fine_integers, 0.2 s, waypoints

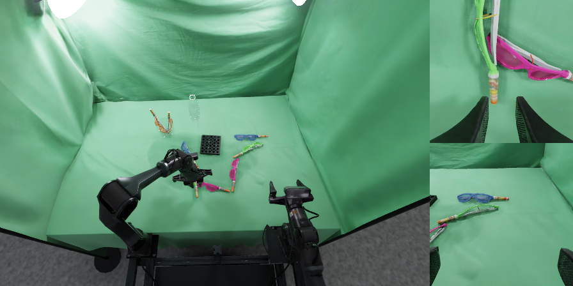R 176 -291 149, 94 5 -33, 4 -100 -2, 100. L 217 70 77, -11 -14 -98, 11 -99 13, 27. Camera -170 -18 1026, 53 0 -85, -2 -100 -2
17575,-29107,14924,-25218,-312,-17979,9980,21730,6961,7676,29948,1586,-1805,2706

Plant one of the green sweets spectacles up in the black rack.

17577,-29108,14931,-25217,-313,-17982,9980,21866,7120,7056,30137,1697,-2150,2800
